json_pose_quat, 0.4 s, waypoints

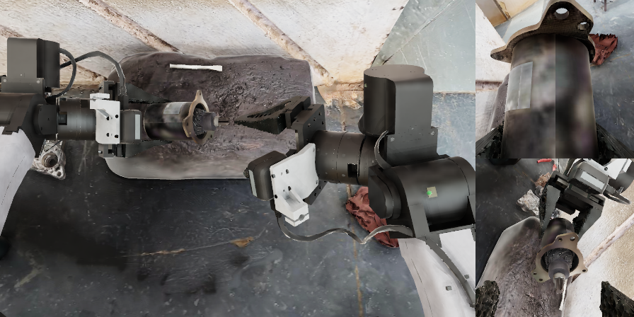R 248 -51 337, 28 84 -46, 67 17 73, 71. L 319 68 257, 13 -94 -32, -92 1 -40, 53. Camera 29 -18 871, 36 -3 -93, 0 -100 3
{"right": {"position": [0.248, -0.051, 0.337], "rotation": [0.077, -0.386, -0.761, -0.516], "gripper": 0.071}, "left": {"position": [0.319, 0.068, 0.257], "rotation": [0.278, 0.485, -0.653, 0.510], "gripper": 0.053}}

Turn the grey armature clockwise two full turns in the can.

{"right": {"position": [0.300, -0.049, 0.309], "rotation": [0.096, -0.282, -0.771, -0.563], "gripper": 0.060}, "left": {"gripper": 0.012}}
